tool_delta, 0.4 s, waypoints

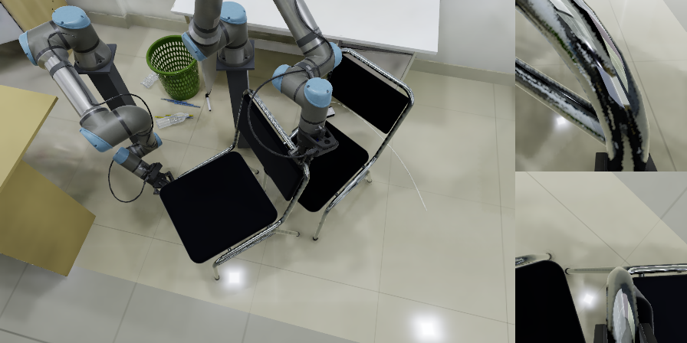R 127 1068 555, -6 97 -25, -86 -18 -48, 22. L -440 1571 673, 73 58 -36, -38 -10 -92, 22. Camera 1146, -2 90 44, 100 3 0

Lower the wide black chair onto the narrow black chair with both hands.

R506503485500502500478 L514503494500502499478
